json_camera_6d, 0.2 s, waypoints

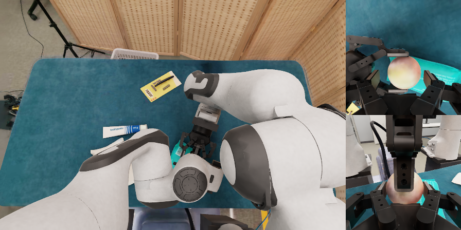R 72 171 752, -34 94 -2, -93 -33 13, 60. L 70 170 723, 11 9 99, -34 94 -5, 74. Camera 866, 0 -36 -93
{"right": {"position": [0.072, 0.171, 0.752], "rotation": [-0.113, -0.066, -0.991, -0.934, -0.333, 0.129], "gripper": 0.060}, "left": {"position": [0.070, 0.170, 0.723], "rotation": [0.935, 0.329, -0.133, -0.338, 0.940, -0.051], "gripper": 0.074}}

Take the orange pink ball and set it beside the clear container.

{"right": {"position": [0.077, 0.173, 0.752], "rotation": [-0.115, -0.050, -0.992, -0.939, -0.319, 0.125], "gripper": 0.020}, "left": {"position": [0.042, 0.159, 0.695], "rotation": [0.944, 0.307, -0.123, -0.319, 0.943, -0.096], "gripper": 0.074}}
